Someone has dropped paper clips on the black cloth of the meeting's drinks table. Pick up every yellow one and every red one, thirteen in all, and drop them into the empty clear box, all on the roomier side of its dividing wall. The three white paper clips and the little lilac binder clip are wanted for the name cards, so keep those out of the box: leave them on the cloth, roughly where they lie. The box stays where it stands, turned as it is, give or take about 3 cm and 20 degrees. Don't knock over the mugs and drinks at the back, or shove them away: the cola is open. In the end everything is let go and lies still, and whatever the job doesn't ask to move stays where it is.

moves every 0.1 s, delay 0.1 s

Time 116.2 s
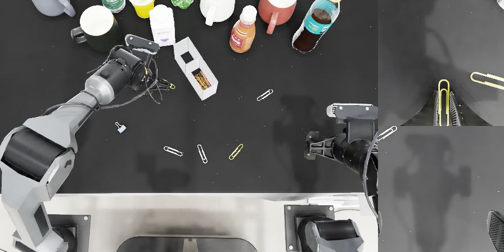C576 R577690291500590544600501497098 L473725333508597521596498473009

L504484496501493499500
L507473497502489498500
L508475498503492498500
L507477501504496498500
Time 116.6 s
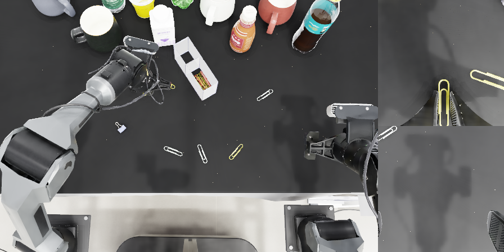C576 R577690291500590544600501497098 L474724331506598520598498480009

L505481504504499499500
L504483504503499499500
L504483504503500499500
L504484503503500499500
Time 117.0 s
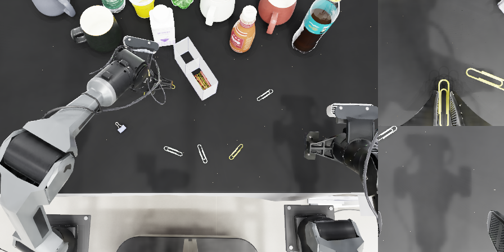C576 R577690291500590544600501497098 L474722331506598521598498483009

L503487502503500499500
L501491501
L500496501
hold
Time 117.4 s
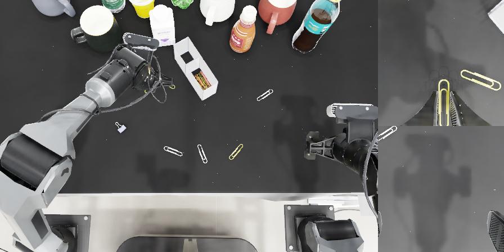C576 R577690291500590544600501497098 L475719332507597524598497483009

hold
hold
L504493500501496499500
L508485501503492497500
L516475501505489496500
